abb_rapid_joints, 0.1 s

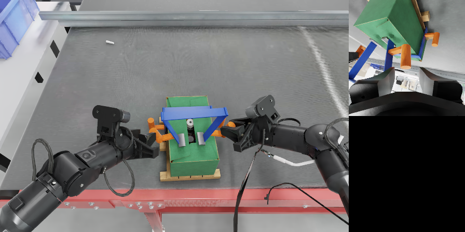R joints -10 68 -52 60 55 -67, 311 -193 216, 57 63 -53, -61 76 24, 22. L joints -41 74 -65 3 31 -23, 293 41 246, 62 -54 -58, 47 84 -28, 42. Camera 0 -9 746, 57 -5 -82, -10 -99 -1
T_ROB_R: MoveAbsJ [-9.9,67.6,-51.6,59.9,55.0,-67.2], vmax, fine, tool0;
T_ROB_R: g_MoveTo 22.1;
T_ROB_L: MoveAbsJ [-41.4,74.0,-64.5,3.0,30.6,-23.0], vmax, fine, tool0;
T_ROB_L: g_MoveTo 41.9;

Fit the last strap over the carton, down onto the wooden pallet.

T_ROB_R: g_MoveTo 0.0;
T_ROB_L: MoveAbsJ [-38.3,76.7,-61.4,-12.1,24.2,-4.8], vmax, fine, tool0;
T_ROB_L: g_MoveTo 44.5;
